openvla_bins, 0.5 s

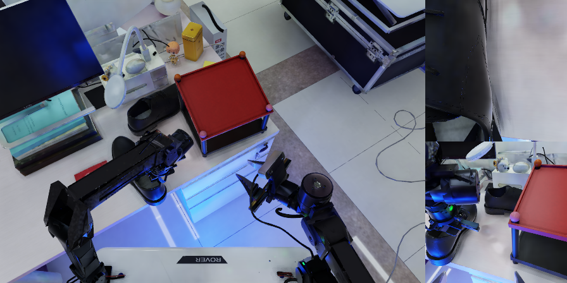R 85 74 713, -77 -43 47, 62 -65 44, 48. L -175 100 887, -29 30 91, 86 -34 39, 7. Camera 908, -1 -46 -89

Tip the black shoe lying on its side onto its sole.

128 128 128 128 128 128 135 128 128 128 128 128 128 0
